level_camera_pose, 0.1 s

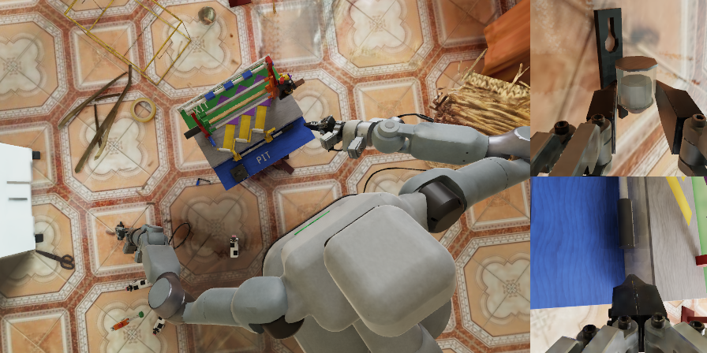R 141 1199 243, -75 61 26, -36 -70 61, 0. L -619 1503 -145, -71 70 10, -69 -72 9, 26. Camera 1533, 0 100 5, 100 0 0
R535800311425561526464430561000 L345876214429570510431428509026

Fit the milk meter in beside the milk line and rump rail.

L345876213429570509431428510000
